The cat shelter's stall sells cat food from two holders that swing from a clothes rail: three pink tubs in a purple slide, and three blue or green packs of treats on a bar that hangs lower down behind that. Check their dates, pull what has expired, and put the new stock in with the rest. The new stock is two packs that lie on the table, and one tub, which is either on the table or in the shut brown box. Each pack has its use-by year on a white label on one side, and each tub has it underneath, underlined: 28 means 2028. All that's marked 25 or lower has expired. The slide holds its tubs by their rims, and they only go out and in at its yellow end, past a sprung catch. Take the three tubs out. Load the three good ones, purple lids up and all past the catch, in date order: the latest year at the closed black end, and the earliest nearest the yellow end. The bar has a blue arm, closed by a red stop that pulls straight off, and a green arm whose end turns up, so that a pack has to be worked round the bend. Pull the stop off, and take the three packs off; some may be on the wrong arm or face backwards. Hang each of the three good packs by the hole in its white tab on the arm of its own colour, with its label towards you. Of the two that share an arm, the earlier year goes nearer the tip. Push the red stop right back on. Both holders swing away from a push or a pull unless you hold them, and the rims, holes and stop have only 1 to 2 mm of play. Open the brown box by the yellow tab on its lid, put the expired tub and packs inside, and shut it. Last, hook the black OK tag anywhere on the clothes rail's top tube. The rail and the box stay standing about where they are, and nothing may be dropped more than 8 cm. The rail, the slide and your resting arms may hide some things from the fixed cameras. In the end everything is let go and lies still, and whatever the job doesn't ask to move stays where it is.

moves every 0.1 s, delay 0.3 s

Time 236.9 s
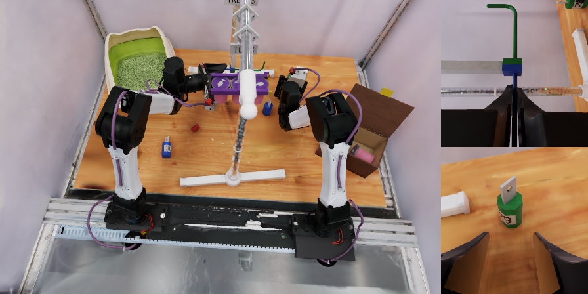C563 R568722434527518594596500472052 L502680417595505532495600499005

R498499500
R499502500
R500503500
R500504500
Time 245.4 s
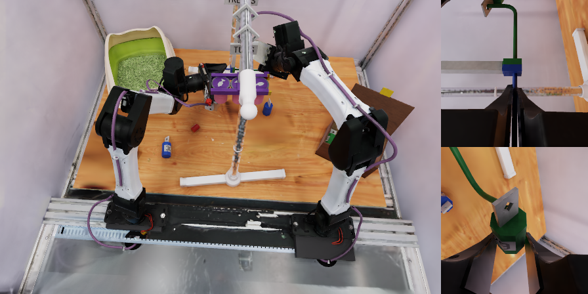C563 R546676416485571569526436572031 L502680417595505532495600499005

hold
hold
hold
hold
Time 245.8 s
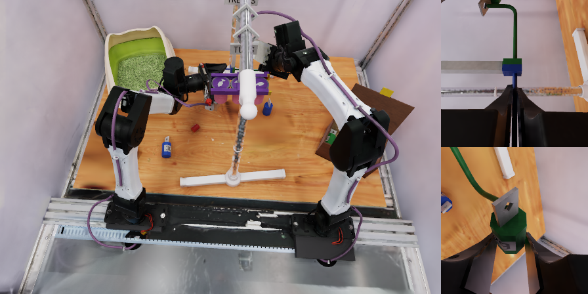C563 R546674415484570570526435571031 L502680417595505532495600499005

R500500501
R500501501
R499503502
R499505502
R499509502
R500512501
R500514500
R500512499
R501508500
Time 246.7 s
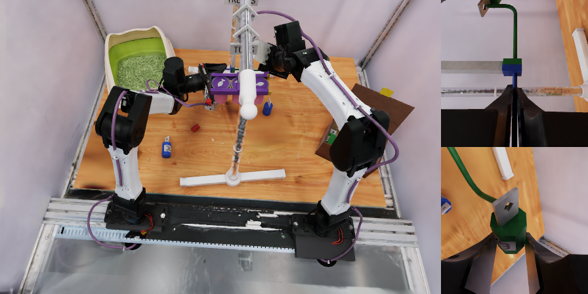C563 R546676416484570570526435571031 L502680417595505532495600499005

R502504500
hold
hold
hold
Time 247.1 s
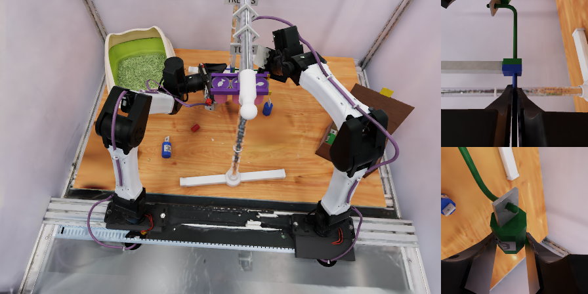C563 R546679415484571569526435572031 L502680417595505532495600499005

hold
hold
R501501501
R500502502501500500490
R498506503501500502490
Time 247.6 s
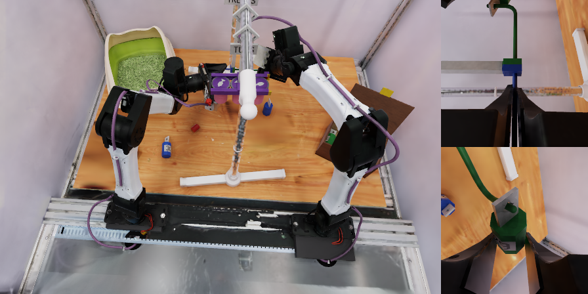C563 R546678415484570569526435572031 L502680417595505532495600499005

R497510503501500503490
R496512503500500505490
R495512503500500508490
R494510502500500510490
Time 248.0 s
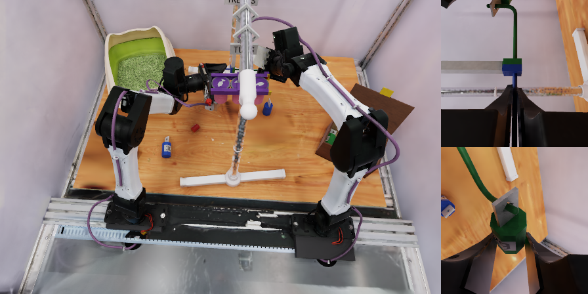C563 R546680416484570570526435571031 L502680417595505532495600499005

R492510502500500513490
R490509501500499514490
R490509501499499514490
R492508500499500511490
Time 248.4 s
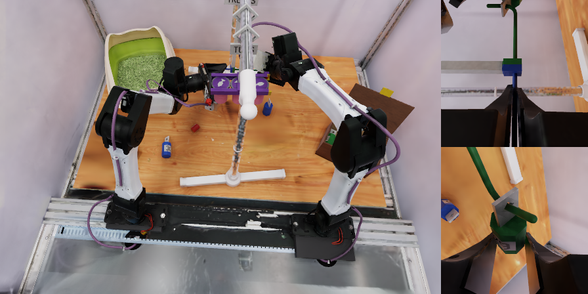C563 R545684416481569570528436571031 L502680417595505532495600499005

R495507500498500509490
R497504500499501507490
R498502499498501505490
R499501499498501504490
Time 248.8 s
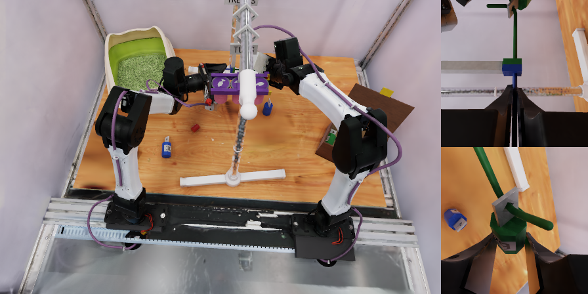C563 R543687415475567570533438572031 L502680417595505532495600499005

R500501499498501504490
R499501499498501504490
R497500500499501506490
R495500501500500508490
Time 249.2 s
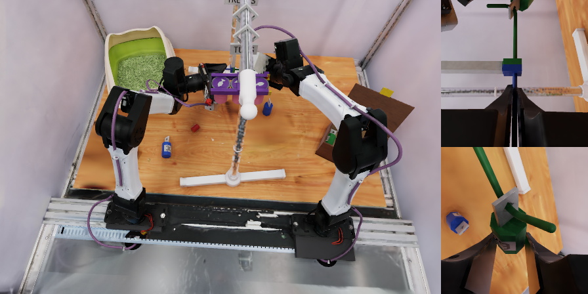C563 R543688415474567570534439572031 L502680417595505532495600499005

R493500502500500512490
R491500503501500514490
R489499503501500517490
R488499503502500519490
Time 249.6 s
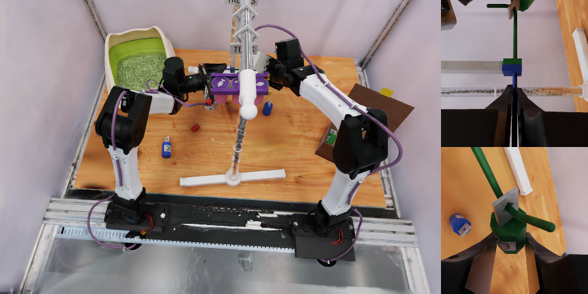C563 R542688415471566569537441572031 L502680417595505532495600499005

R488499503502500520490
R487498504502499522490
R486497504502499522490
R486497504502499523490
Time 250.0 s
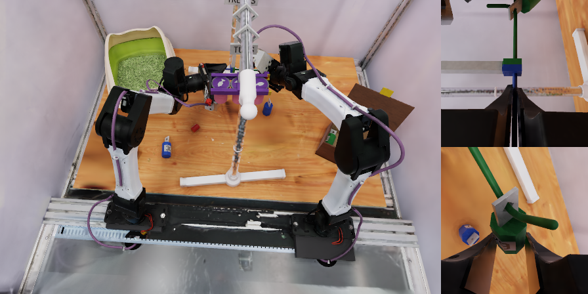C563 R540690415462561569546448572031 L502680417595505532495600499005

R487497503501499521490
R488496503501499520490
R489497503501499518490
R490498503501499517490
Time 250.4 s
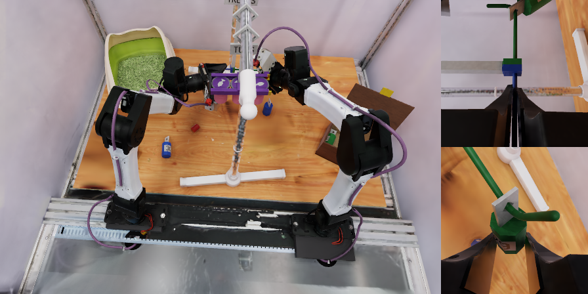C563 R537692415451553569556458572031 L502680417595505532495600499005

R493500502501500513490
R496503501500500509490
R497502501500500505490
R498501502500500503490
